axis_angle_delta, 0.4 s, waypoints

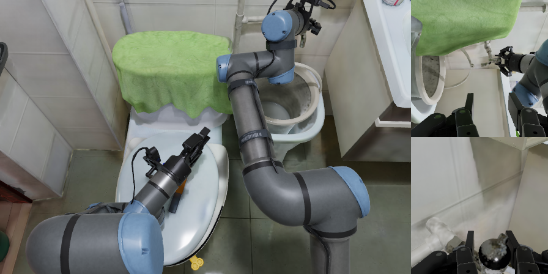R 972 -370 757, 68 -51 -53, -60 -80 0, 37. L 568 -38 680, 82 -58 0, -1 0 100, 40. Camera 113 -49 1523, 47 1 -88, 2 -100 0

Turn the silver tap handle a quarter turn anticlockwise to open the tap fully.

right position: 0.1 0.3 0.3; rotation: 0.00 0.02 1.00 17.3; gripper: 3.7
left position: 0.0 0.0 0.0; gripper: 4.0
